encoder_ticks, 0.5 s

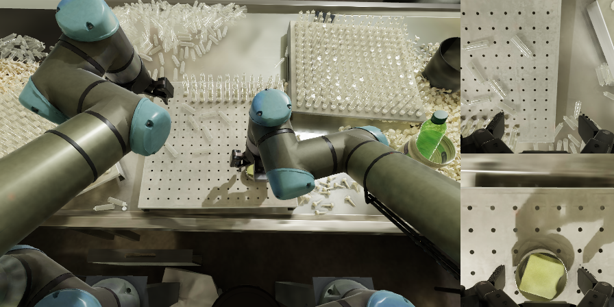R joints 104 -89 128 -130 -91 15, 365 -74 73, 1 0 -100, 0 100 0, 88. L joints 61 -95 116 -124 -84 -27, 502 218 213, 25 0 -97, 0 100 0, 87. Camera 86 6 767, 43 -1 -90, 1 -100 1
3236,1037,3508,566,1017,2221,88,2747,963,3365,640,1095,1741,87

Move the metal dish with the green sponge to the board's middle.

3236,1043,3512,558,1017,2221,83,2747,963,3365,640,1095,1741,87
